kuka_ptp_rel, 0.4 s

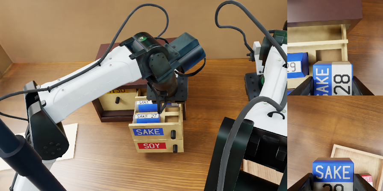R joints -20 85 80 -59 -13 -27, 346 -331 215, 46 7 -89, 16 -99 0, 37. L joints -52 130 135 -78 -21 -50, 356 -108 190, 44 0 -90, 4 -100 2, 37. Camera -116 -201 700, 66 24 -71, 18 -97 -16

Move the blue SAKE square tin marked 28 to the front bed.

R: GRIP(0.0)
L: PTP_REL {A1 2.06, A2 -8.72, A3 -13.65, A4 10.91, A5 8.19, A6 17.29}
L: GRIP(0.0)
